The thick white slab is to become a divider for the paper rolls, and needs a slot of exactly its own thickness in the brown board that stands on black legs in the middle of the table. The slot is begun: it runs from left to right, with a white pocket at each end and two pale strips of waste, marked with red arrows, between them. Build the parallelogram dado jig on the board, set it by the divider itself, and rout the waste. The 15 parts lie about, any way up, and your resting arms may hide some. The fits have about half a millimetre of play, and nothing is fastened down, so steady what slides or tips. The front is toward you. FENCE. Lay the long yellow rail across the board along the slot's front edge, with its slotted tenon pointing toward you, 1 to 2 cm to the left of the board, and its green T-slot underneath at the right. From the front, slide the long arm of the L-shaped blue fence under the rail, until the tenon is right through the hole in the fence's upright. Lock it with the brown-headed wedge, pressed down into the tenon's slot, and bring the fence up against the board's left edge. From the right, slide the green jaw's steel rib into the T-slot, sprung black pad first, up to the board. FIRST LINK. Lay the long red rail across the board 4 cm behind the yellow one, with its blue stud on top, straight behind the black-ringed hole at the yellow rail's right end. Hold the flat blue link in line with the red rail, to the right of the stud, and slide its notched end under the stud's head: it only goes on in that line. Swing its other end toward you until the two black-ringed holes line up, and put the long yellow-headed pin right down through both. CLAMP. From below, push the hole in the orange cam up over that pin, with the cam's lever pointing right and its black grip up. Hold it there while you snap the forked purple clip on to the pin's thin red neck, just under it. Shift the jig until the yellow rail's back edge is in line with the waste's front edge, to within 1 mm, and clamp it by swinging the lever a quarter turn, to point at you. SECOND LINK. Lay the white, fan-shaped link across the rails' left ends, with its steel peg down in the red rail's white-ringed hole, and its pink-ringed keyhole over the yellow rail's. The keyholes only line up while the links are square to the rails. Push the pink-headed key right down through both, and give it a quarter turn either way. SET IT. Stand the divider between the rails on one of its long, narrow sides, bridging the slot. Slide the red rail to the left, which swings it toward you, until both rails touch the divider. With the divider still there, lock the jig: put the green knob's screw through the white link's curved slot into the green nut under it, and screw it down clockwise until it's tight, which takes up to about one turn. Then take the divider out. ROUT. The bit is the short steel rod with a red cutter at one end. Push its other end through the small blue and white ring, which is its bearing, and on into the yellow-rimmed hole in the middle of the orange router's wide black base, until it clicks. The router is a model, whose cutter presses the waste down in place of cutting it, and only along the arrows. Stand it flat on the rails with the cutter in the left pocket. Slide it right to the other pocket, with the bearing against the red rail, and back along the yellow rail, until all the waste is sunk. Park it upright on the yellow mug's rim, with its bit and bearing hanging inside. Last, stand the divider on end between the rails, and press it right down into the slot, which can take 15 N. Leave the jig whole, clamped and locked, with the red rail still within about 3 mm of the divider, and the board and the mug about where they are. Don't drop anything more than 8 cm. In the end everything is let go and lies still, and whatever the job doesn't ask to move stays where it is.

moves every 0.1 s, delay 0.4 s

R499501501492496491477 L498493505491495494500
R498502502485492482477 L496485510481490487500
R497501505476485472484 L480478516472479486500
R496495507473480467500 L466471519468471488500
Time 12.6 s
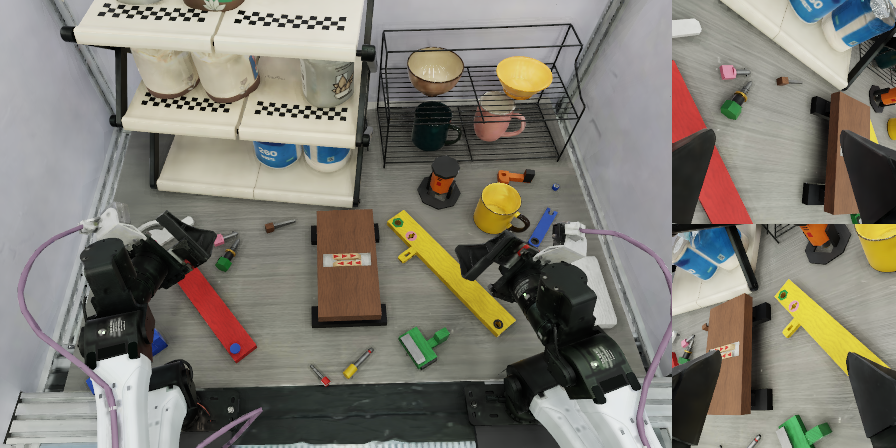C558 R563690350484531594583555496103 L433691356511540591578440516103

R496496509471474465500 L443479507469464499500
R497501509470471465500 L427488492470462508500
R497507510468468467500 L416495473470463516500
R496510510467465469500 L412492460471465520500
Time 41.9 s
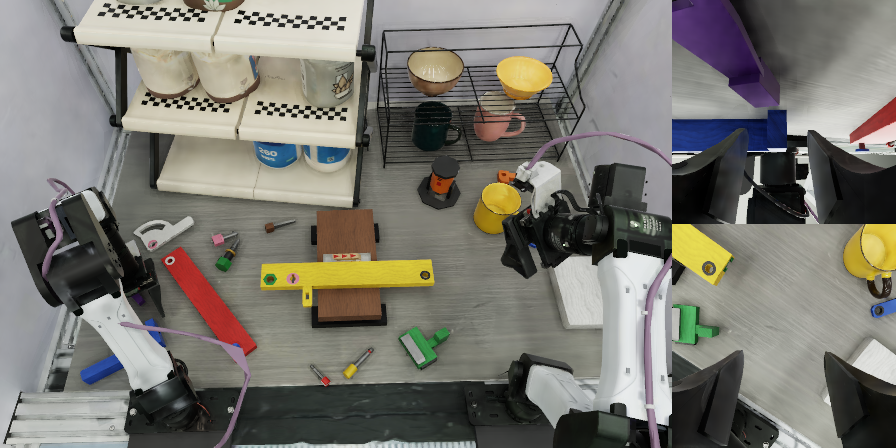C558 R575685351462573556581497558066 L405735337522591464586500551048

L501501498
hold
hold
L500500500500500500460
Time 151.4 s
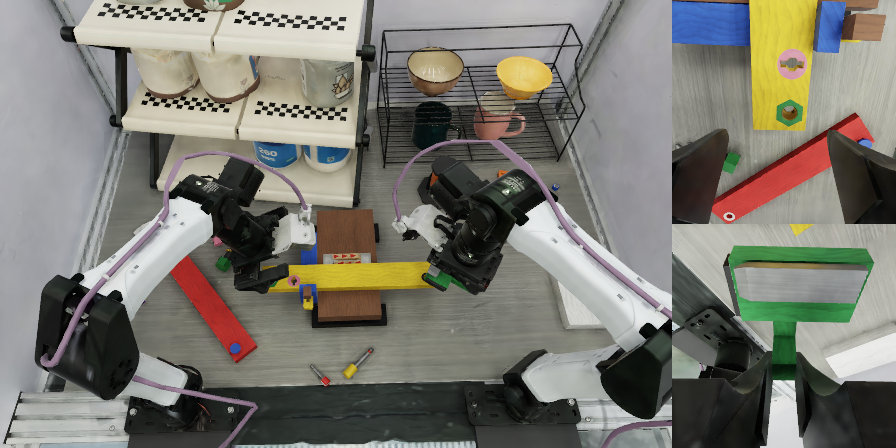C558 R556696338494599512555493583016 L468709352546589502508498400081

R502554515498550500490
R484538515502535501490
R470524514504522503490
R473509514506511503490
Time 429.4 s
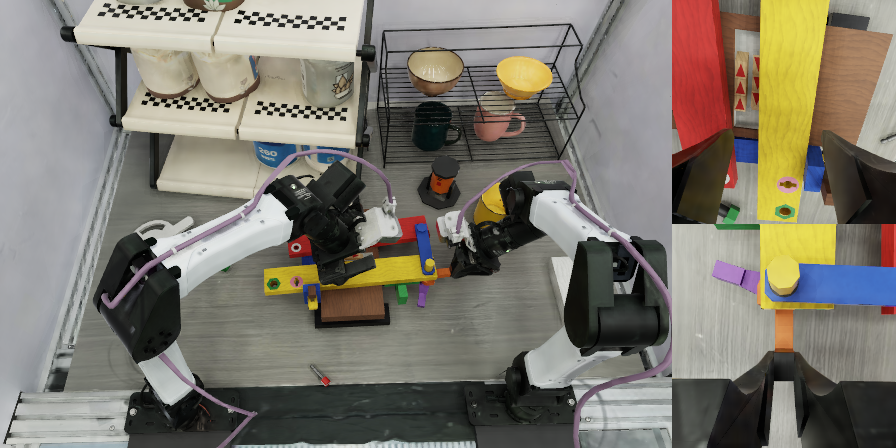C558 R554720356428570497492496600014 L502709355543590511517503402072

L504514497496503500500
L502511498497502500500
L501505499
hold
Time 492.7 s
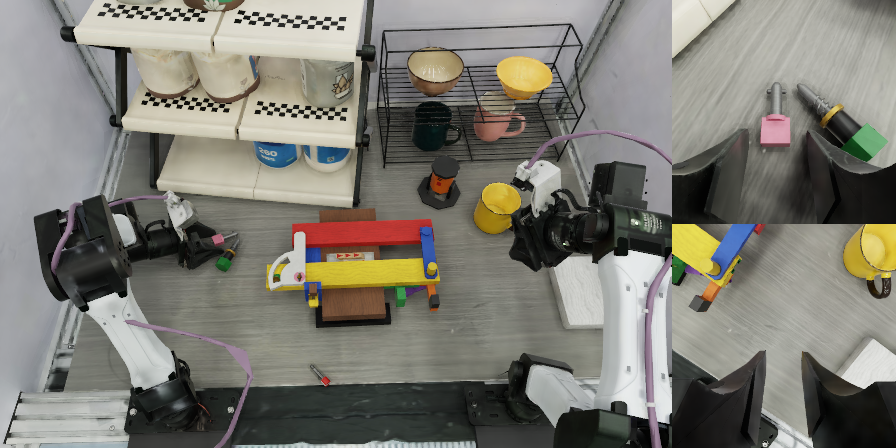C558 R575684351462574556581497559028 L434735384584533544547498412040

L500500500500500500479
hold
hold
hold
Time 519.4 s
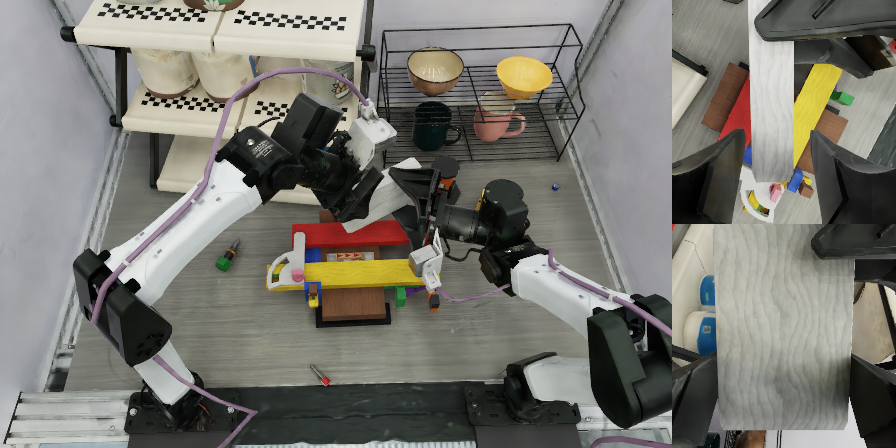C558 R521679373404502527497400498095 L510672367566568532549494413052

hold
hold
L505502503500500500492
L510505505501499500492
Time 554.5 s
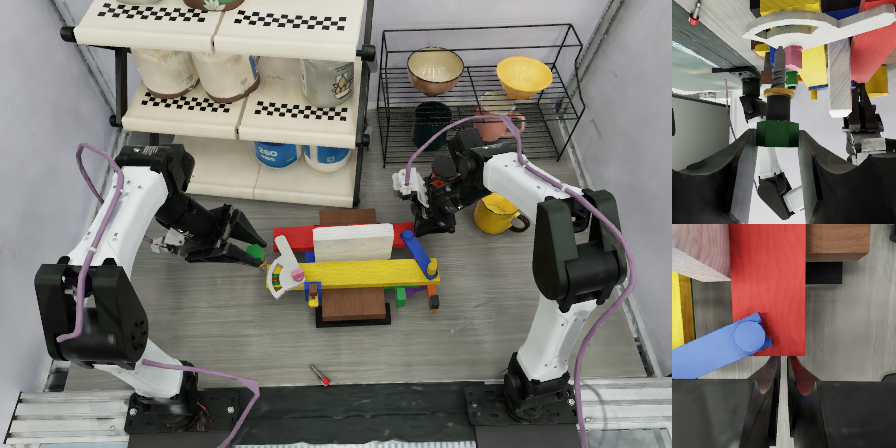C558 R537720378431572500498498600005 L464693350557581488520501598032

R490494493501498503500
R490494493501498503500
R491494493501499503500
R491494494501499503500
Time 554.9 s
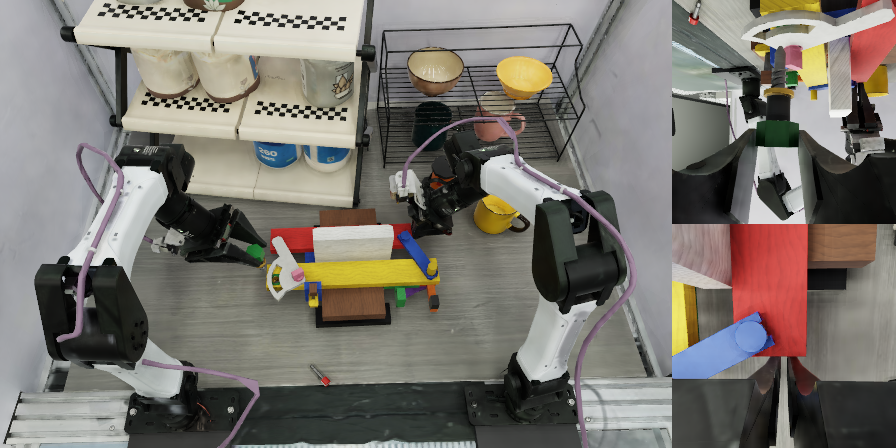C558 R536720378431572500498499600005 L464693350557581488520501598032

R491494494501499503500
R491495494501498503500
R493495496501499503500
R496497498
R498498499
R498498499
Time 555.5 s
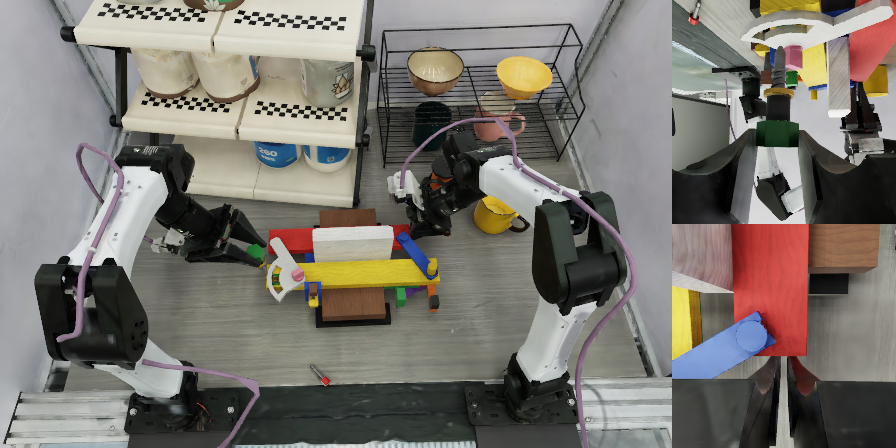C558 R534720377431572499497498600005 L464693350557581488520501598032

R498499499
R498499499
R498499499
R498498499
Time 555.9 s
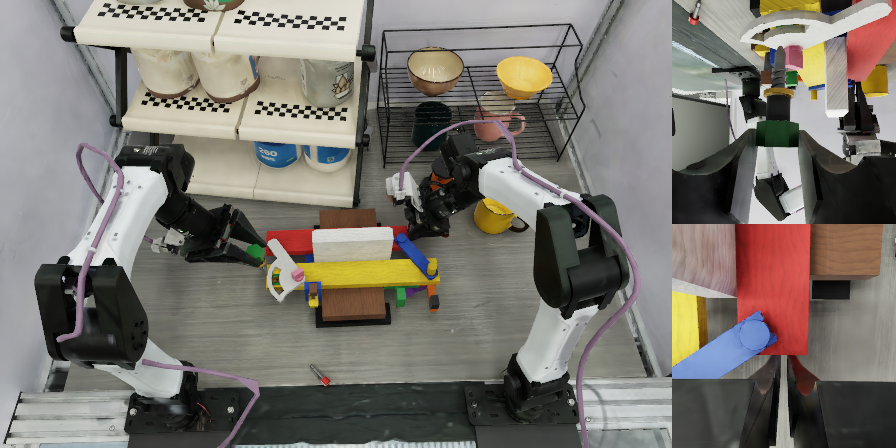C558 R534719376430572500497497600005 L464693350557581488520501598032

R498499499
R499499499
R499499500
R499499500
R499499500
hold
L506502499500500502490
L511504498499500504490
L512505498499499504490
L512506499499499505490
L509507501499497505490
L508507501499497505490
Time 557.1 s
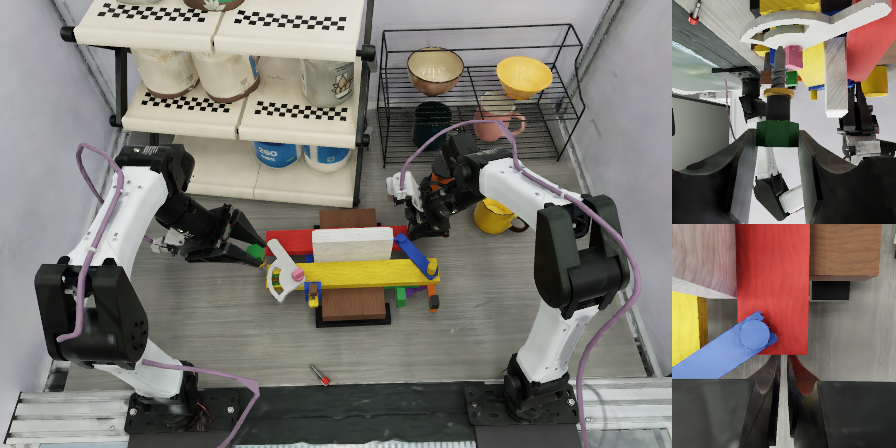C558 R534719376430571500497497600005 L464693350556582488520501598032

L507507501499497504490
L505508501499498503490
L503510501
L502512500
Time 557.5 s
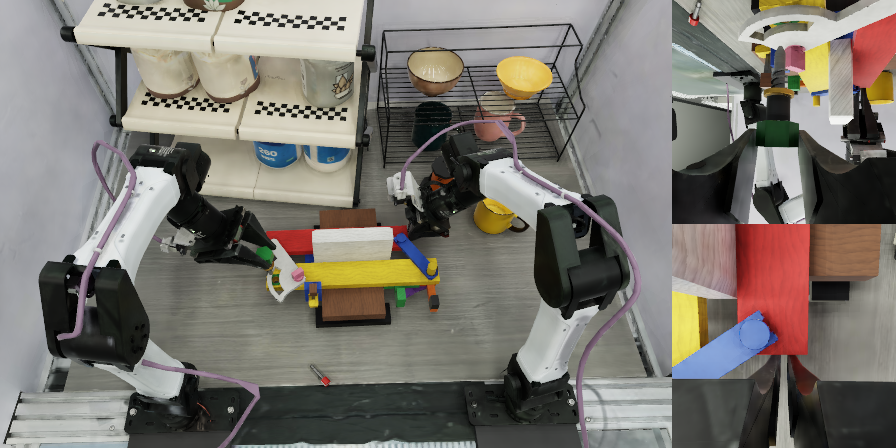C558 R534719376429571500497497600005 L468694349553584486521503598032

L502512499
L501511497
L501508497
L500507497
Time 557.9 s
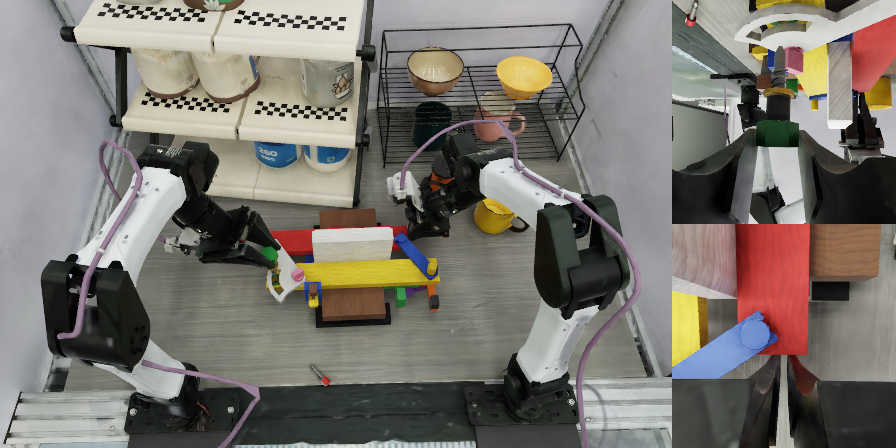C558 R534719376429571500497497600005 L469695350552585486520504598032

L500507497
L500507497
L500506497
L500504498
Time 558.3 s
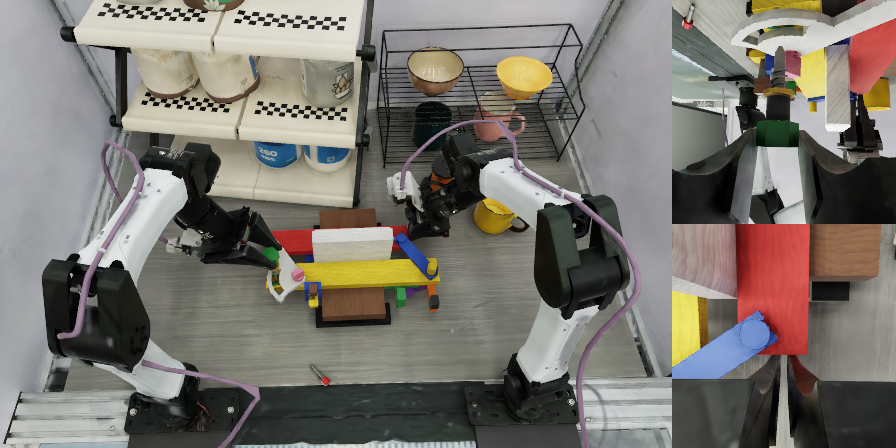C558 R534719376429571500497497600005 L470696350552585487519503598032

hold
hold
hold
hold
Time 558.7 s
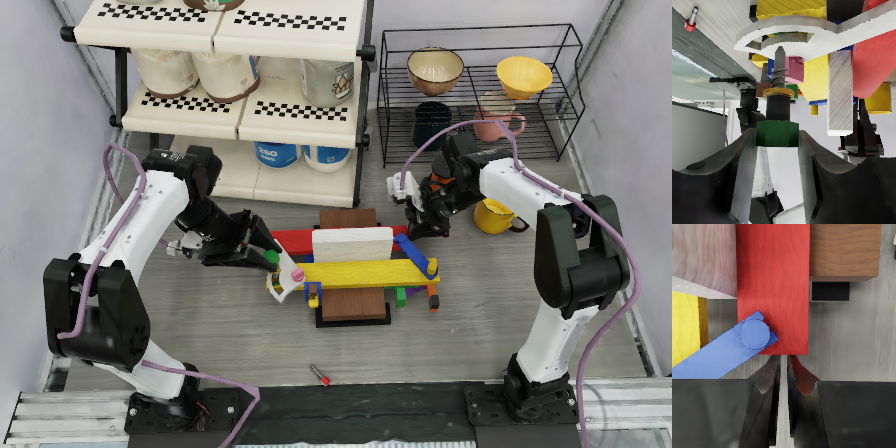C558 R534719376429571500497498600005 L470697349551585486519505598032

L499502501
L499504502501500499490
L499507502
L499509502
L499509502
L500509502
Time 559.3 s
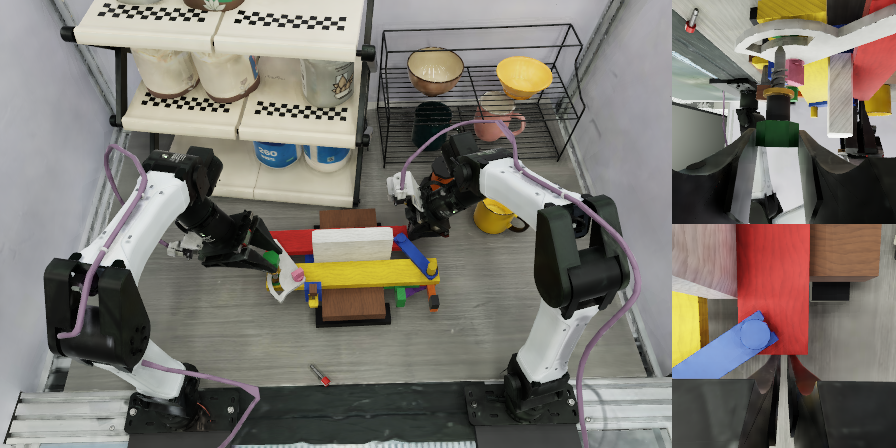C558 R534719376429571500497498600005 L470698349551585486519505598032

L500506502
L500505503
L499505503
L499504502
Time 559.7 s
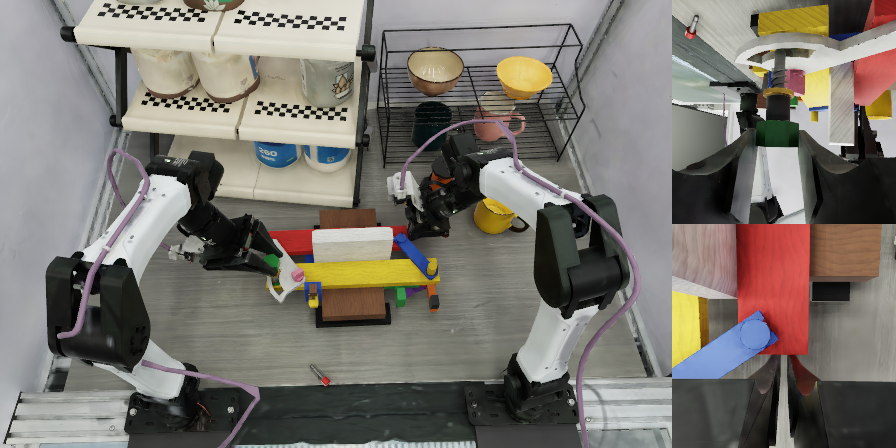C558 R534719376429571500497498600005 L470701349551585485519506598032

L499503501
hold
hold
hold
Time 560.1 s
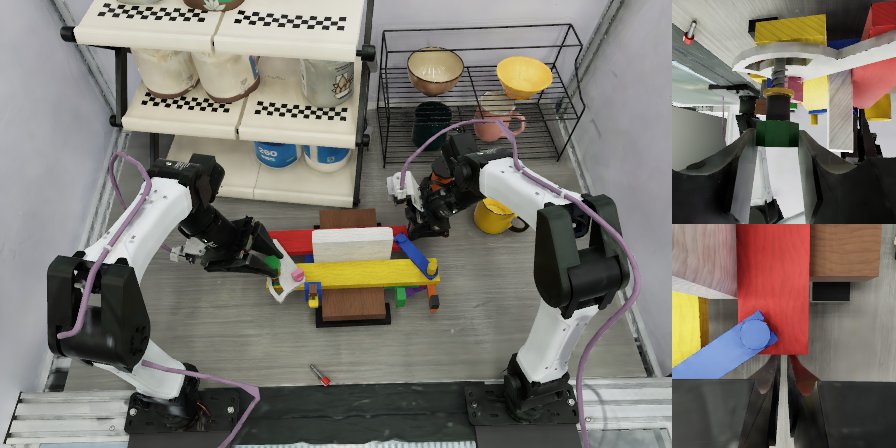C558 R534719376429571499497498600005 L470703349551585486519505598032

L499501501
L499501502501500499490
L499504502
L499506502502500500490
L499508501
L499508502
L499510501
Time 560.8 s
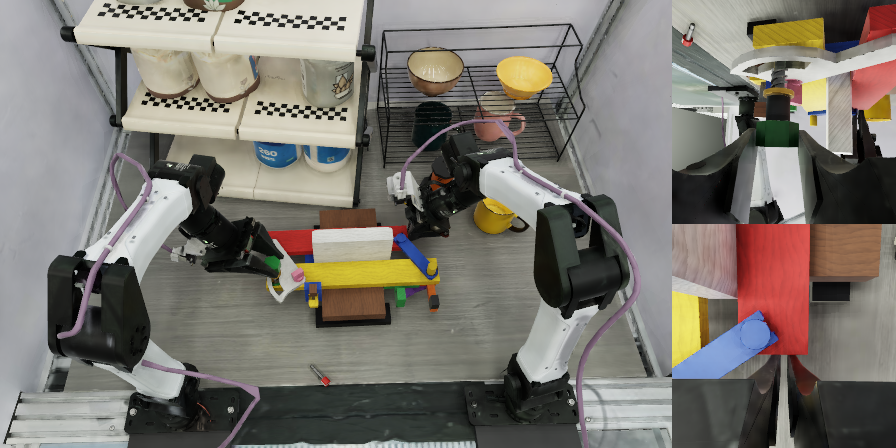C558 R534719376429571499497498600005 L470703350551585487519504598032

L499512501
L499513502
L499514502
L499514503
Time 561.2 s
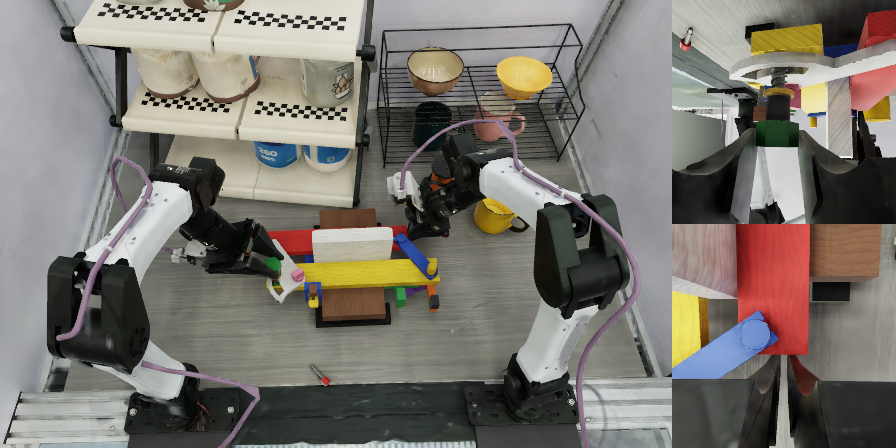C558 R534719376429571499497498600005 L470704350551585488519503598032

L498514503
L498514503
L498514502
L498514503
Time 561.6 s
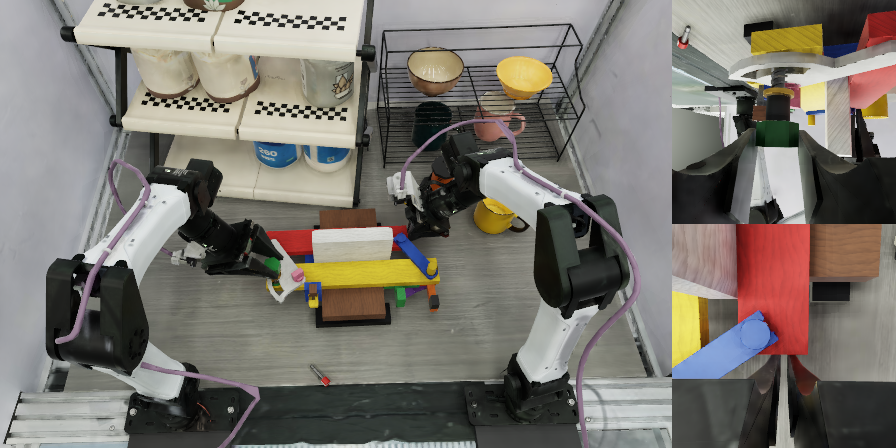C558 R533719376429571499497498600005 L470704350553584489518502598032

L498514503500501503490
L497514503500501503490
L497514503500501503490
L497514503500501503490
L497514503500501503490
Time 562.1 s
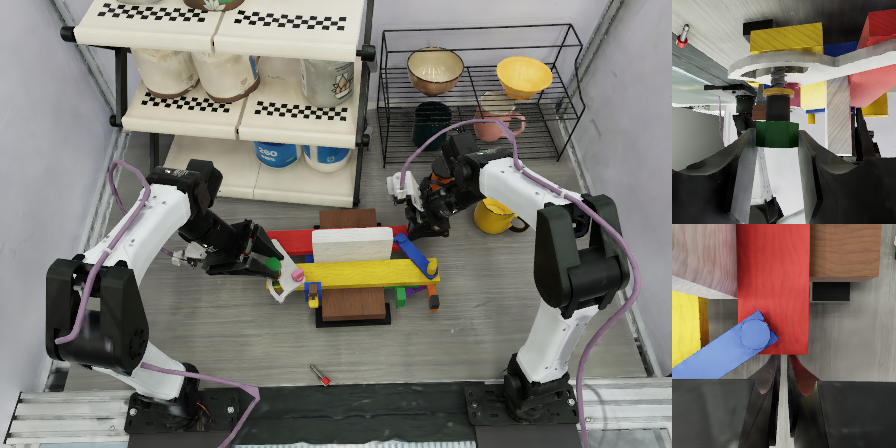C558 R533719376429571499497498600005 L470704350554584489518502598032

L497514503500501503490
L497514503500501503490
L497514503500501503490
L497510502500501503490
L497505502500501503490
L497502502
L496498502499501502490
L496498502
L496498503
L497499502
L498501502
L498503503
L498505503
L498505503
L498505503
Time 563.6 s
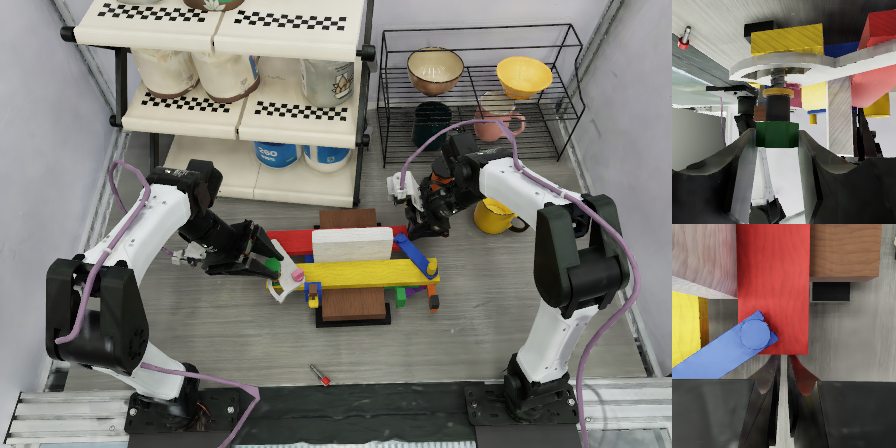C558 R533719376429571499497498600005 L470705349553584489519501598032

L498505502
L498505502
L498505502
L498504502
L498504501
L498504501
L498504501
L498504501
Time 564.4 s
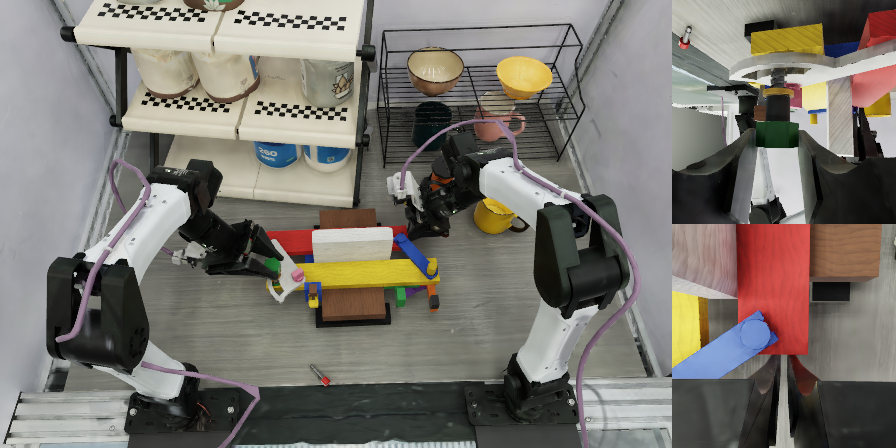C558 R533719376429571499497498600005 L470705349553584488519502598032

L498504501
L498504501
L498504501
L498504501500507502490
L498503500500514503490
L498503500500520503490
L498502500501523502490
L497503499503525502490
L497503498505526502490
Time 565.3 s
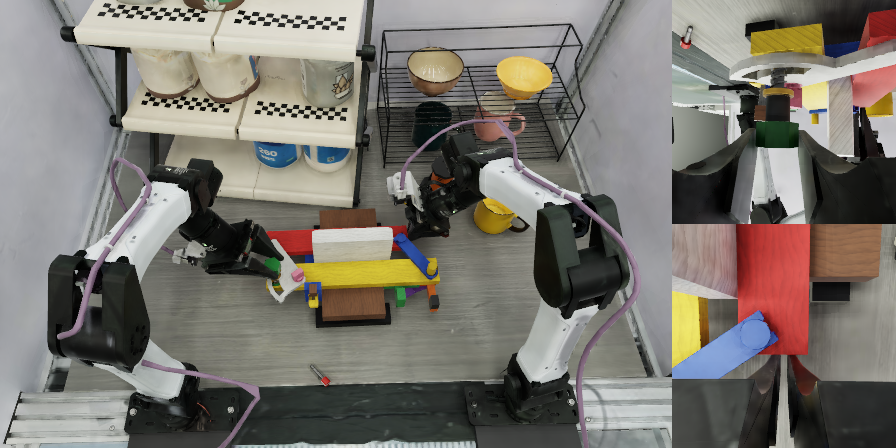C558 R533719376429571499497498600005 L470705350553583486522503598032

L497504498505527502490
L497504498505527502490
L497504498504521503490
L497504498504514503490
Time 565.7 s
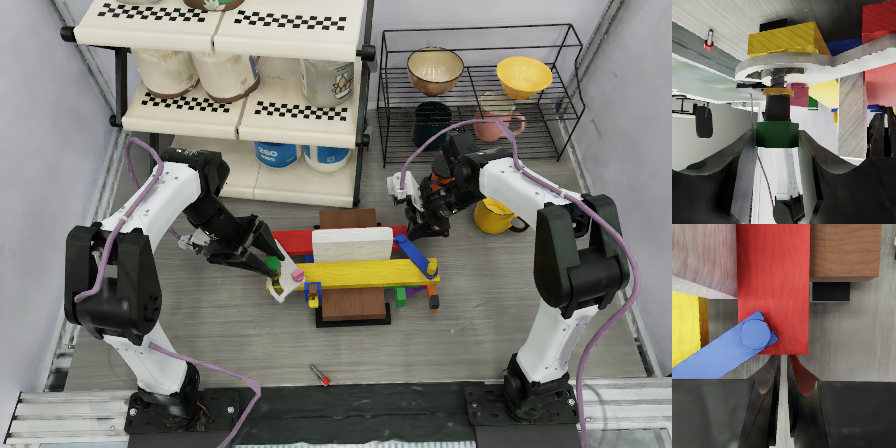C558 R533719376429571499497498600005 L470705350550582474539505592032

L497504498503508503490
L497505500503505503490
L499502501503503501490
L498500501503502501490
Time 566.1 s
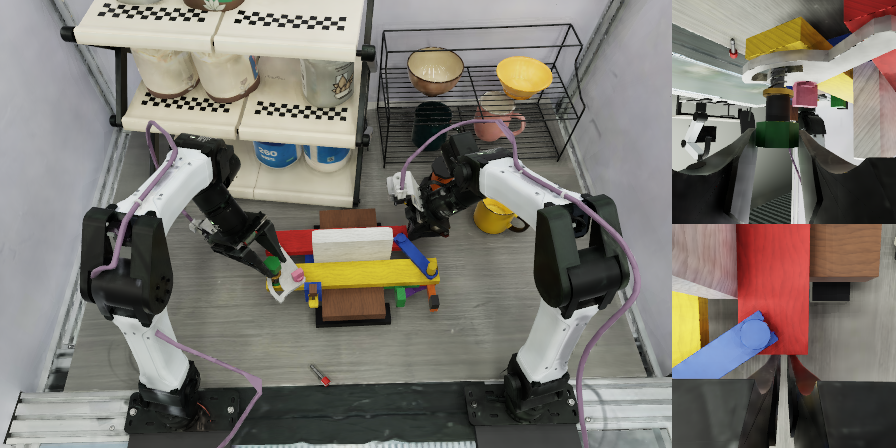C558 R533719376429571499497498600005 L470705350545583466557503582032

L499498501503501501490
L499498501
L499498501
L499498501
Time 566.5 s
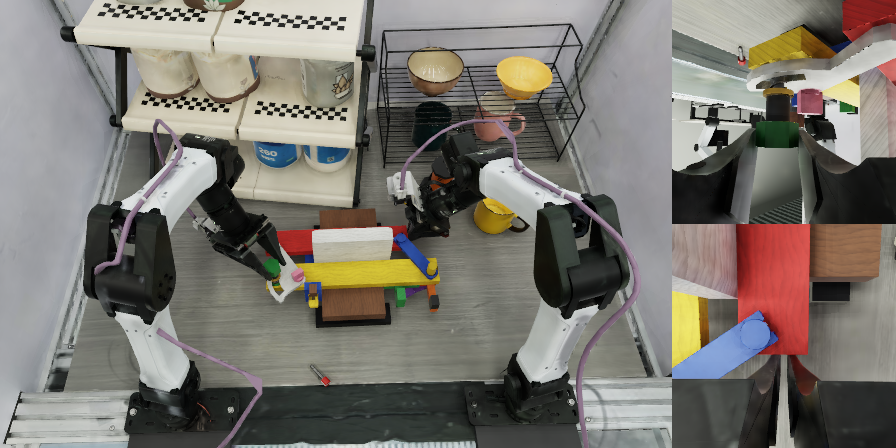C558 R533719376429571499497498600005 L469706350542584464562503579032

L499498501
L499498501
L499498501
L499498501
L500498501
L500498501
hold
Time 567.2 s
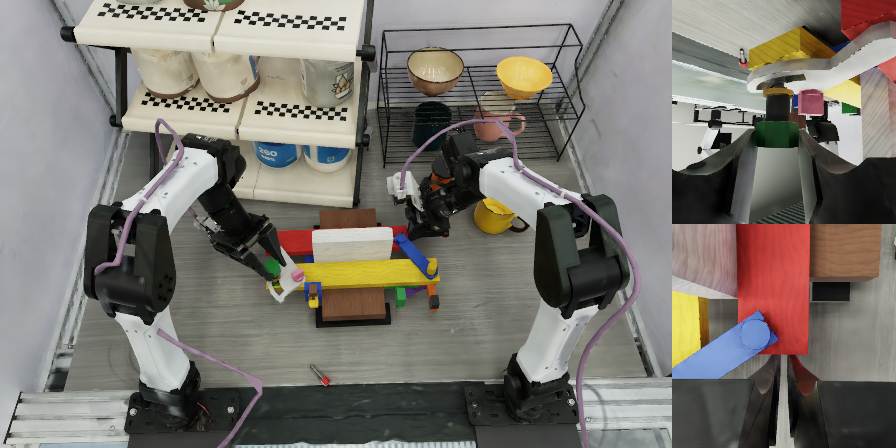C558 R533719376429571499497498600005 L469706349540584465563503578032

hold
L500500501
L500501501
L500503501
L500504501
L500504501
L500504501
L500504500
L500504500
L500504500
L500504500
L500503500
L500502500
hold
